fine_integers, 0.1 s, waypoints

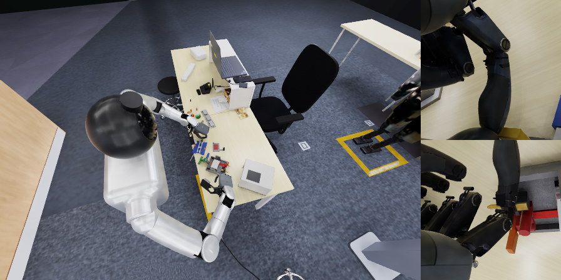R 322 -159 71, -31 13 -94, 39 92 0, 37, tips 22 90 50, 6 151 132, -22 87 78, -43 102 82, -63 120 75. L 361 241 22, 1 0 -100, -85 53 0, 0, tips 21 -62 66, 12 -118 126, -18 -101 59, -38 -117 63, -56 -130 67. Camera 177 -462 1081, 19 52 -83, 94 -34 0
32234,-15917,7057,-5657,-27421,-924,3693,2176,8966,5050,647,15111,13238,-2236,8650,7817,-4322,10218,8151,-6278,11955,7539,36137,24139,2208,-15172,27432,9,0,2061,-6153,6583,1235,-11784,12576,-1811,-10148,5878,-3753,-11735,6348,-5564,-12958,6719

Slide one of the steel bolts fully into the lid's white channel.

32191,-15848,7050,-5721,-27483,-1003,3963,2174,9092,4966,647,15067,13229,-2236,8650,7814,-4322,10218,8151,-6278,11953,7535,35871,23926,2195,-15076,27488,29,0,2045,-6087,6493,1236,-11787,12579,-1811,-10148,5876,-3753,-11735,6347,-5564,-12958,6719
